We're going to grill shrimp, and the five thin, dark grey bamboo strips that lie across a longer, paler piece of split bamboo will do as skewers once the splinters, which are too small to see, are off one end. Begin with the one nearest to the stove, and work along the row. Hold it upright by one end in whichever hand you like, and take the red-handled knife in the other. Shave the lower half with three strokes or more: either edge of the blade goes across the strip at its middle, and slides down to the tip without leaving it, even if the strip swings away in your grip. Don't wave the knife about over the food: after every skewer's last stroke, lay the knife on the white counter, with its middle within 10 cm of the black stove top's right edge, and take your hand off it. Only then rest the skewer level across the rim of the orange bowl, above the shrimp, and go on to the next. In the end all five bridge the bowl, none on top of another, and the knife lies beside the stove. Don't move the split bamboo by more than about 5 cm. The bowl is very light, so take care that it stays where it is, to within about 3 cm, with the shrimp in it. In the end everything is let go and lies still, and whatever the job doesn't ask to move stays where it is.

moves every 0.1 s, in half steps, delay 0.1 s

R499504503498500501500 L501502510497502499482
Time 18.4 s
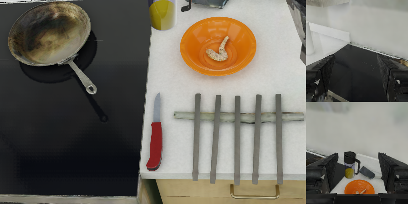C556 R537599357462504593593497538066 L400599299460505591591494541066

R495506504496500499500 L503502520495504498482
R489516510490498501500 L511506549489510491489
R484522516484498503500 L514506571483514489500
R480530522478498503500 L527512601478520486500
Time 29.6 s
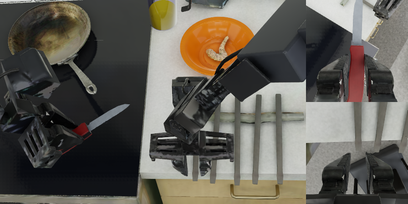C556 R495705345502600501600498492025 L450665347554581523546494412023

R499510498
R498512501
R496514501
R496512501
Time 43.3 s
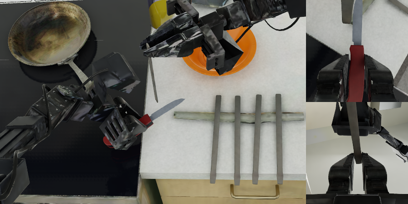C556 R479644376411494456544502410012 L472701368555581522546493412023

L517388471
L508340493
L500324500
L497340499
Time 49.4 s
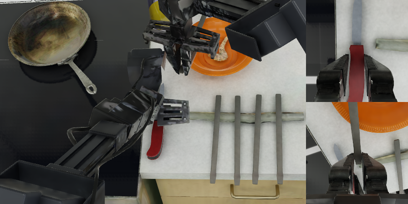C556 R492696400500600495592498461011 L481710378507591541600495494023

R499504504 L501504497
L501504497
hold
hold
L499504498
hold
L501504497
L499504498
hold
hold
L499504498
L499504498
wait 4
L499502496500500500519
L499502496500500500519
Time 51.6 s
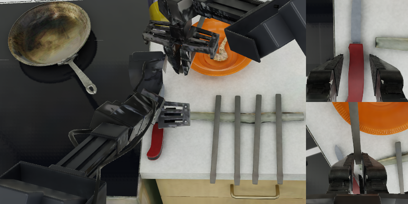C556 R492697400500600496592498462011 L481712377507591541600495493040

L499496503
L499496503
L501496502
L500484500
L498474501
R506508504506498498490 L499446492
R507514508513496495490 L498416488
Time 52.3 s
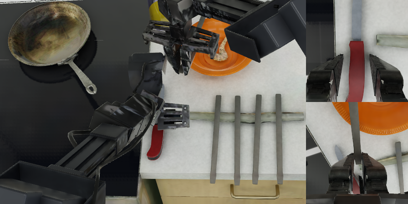C556 R492697401500600496592498462011 L480711376507591540600496493040

R509524507515496495490 L500408489
R505528502513496495490 L505418490
R504520501508498497490 L504450494
R504514499 L504470501
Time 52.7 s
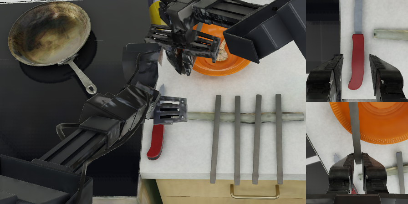C556 R492701403502600505593500463011 L480699373507591540600495493040

R504512494 L501480504
R504510492 L500480506
R504508492 L501480508
R504508492 L503480508
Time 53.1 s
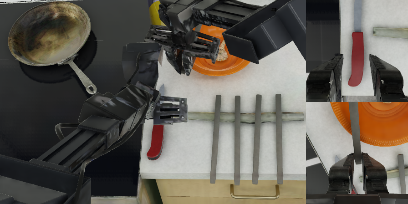C556 R492701403502600506593500463011 L480699372507591540600495493040

R504508492 L502484506
R504508492 L501490504
R504508492 L503496501
R501504496
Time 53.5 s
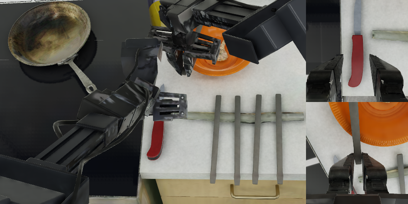C556 R493702403503600505593499463011 L480697373507591541600495493040

R501504496
hold
hold
hold
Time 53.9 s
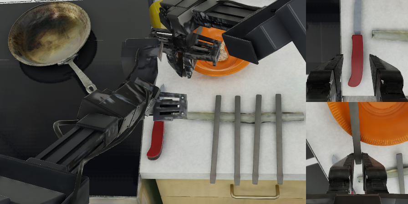C556 R493702402503600505593499464011 L480697373507591541600495493040

hold
R500500500500500500514
R500500500500500500507
hold
hold
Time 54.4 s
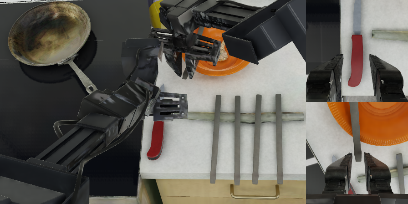C556 R493702402503600505593499464019 L480697373507591541600495493040

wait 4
R502492499
R504482501
R528460488
R551438476500498500500
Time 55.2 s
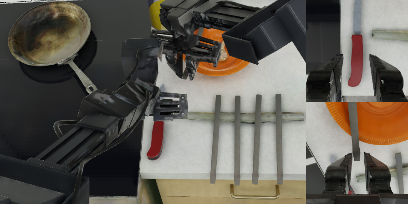C556 R495703399504600503593497464019 L480697373507591541600495493040

R571426454503494503500 L501510504
R588436431503492503500 L500518506
R587458404503490503500 L501538510498502501500
R574474385501488502500 L500562511496504501500
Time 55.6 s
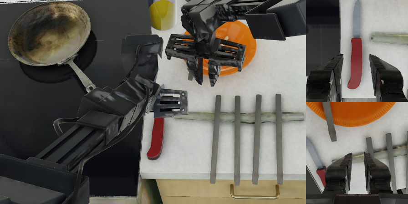C556 R508694387504600503595497469019 L481697375508590543600495493040

R557490372499486503500 L496568508
R544502366499484503500 L493566505
R523518359499482503500 L489554504
R508528359499482503500 L488548502
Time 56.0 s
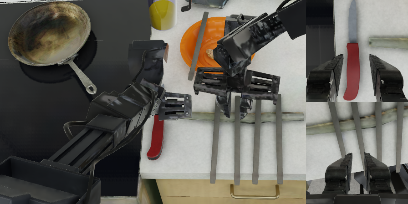C556 R517695363503600502597498477019 L483704377508590542600495492040

R482540375499484503500 L487544500
R460550391498488501500 L487542500
R455546427498492501500 L485536501
R466544450495494498500 L487534498
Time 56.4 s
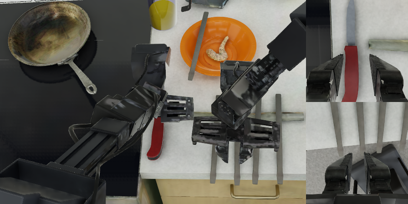C556 R512700347501600503599499484019 L483707378508590542599495491040

R488528477 L487528498
R497516492 L485526494
R499508498 L485524494
R499508498 L483524495
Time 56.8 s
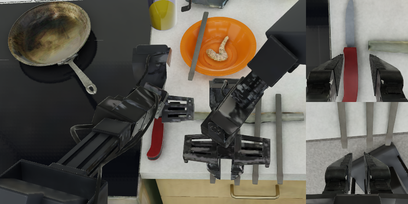C556 R509704342502600501599498486019 L483708378509590542599495491040

R501508497 L483524493
R501508497 L483524493
R499504498 L485522494
L485520494
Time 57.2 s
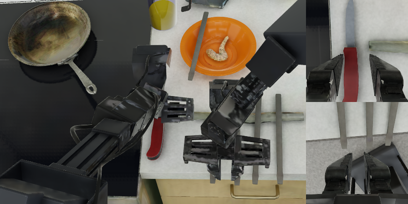C556 R509705342502600501599498486019 L483708379509590542599495491040

L489520491
L494518489
L492518490
L492518490
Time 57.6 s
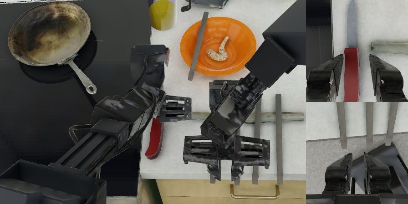C556 R509705342502600501599498486019 L482708379508590542599495491040

L494498489
L495478487
L488478485
L482480489
L486480503
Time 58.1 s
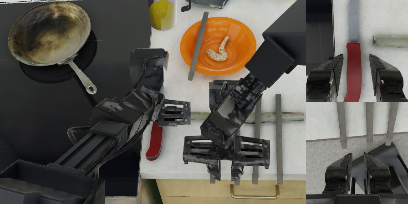C556 R509705342502600501599498486019 L481709376507592539600496491040

L494488508
L499496509
L503504508
L503510508
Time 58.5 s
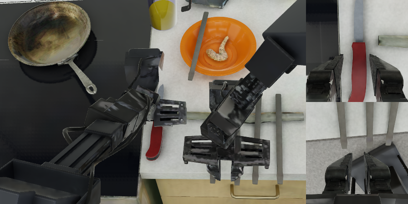C556 R509705342502600501599498486019 L479709377507591540600495492040

L502514506
L501508504
L501500504
L501498504
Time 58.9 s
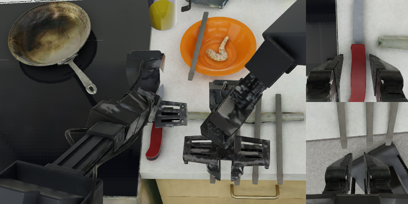C556 R509705342502600501599498486019 L480711377508591540600495492040

L501498504
L501496502
hold
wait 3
R501500502500500500512 L503498501502500499460
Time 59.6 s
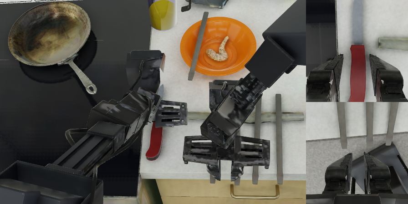C556 R509705342502600501599498486019 L480711378508591541600495492040

R500500500500500500512 L504502499500500500460
R500500500500500500508 L505502496500500500475
L502504495500500500478
L501502497500500500478
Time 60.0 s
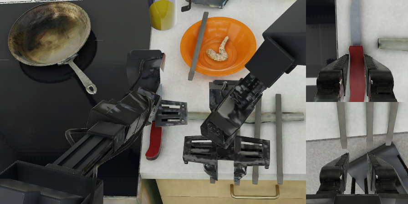C556 R509705342502600501599498486029 L480711378508591541599495491023

L503502497500500500478
L495486493
L490470489500504500490
L477430476501518497490
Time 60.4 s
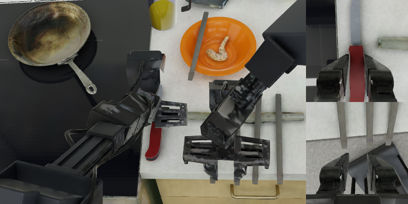C556 R509705342502600501599498486029 L479711376508591540599496490023

L464390470507528495490
R493504505 L450366458511538490490
R486506507 L444366443513546489490
R478510510 L442382429512550487490
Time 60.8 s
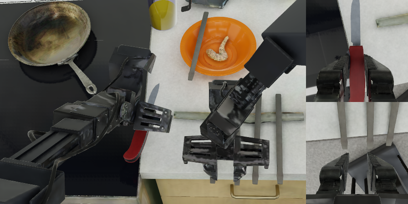C556 R508705343502600501599498486029 L472693367521590539592495462023

R472510512 L445394422511550483490
R472510512 L450402418511550482490
R474508511 L455410414509552482490
R483512506 L458418415507552485490
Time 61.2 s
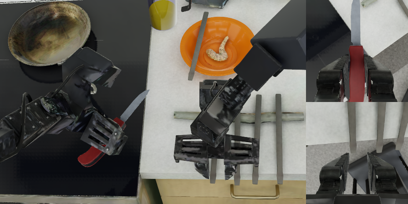C556 R505707344502600501599498486029 L462678355538586535574495433023

R491518503 L460426416506552485490
R495520504 L471446434504540488490
R495520504 L482464449502528489490
R496518506 L496484472500514494490
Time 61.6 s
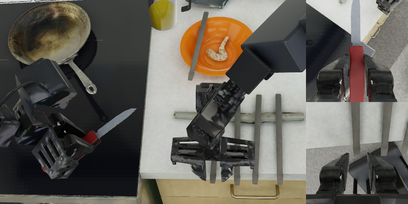C556 R504710344503600500599497486029 L454667343551582526551495414023

R496516506 L504494486498506494490
R497512510 L506498494
R498510513 L504500494
R501504515 L505498496
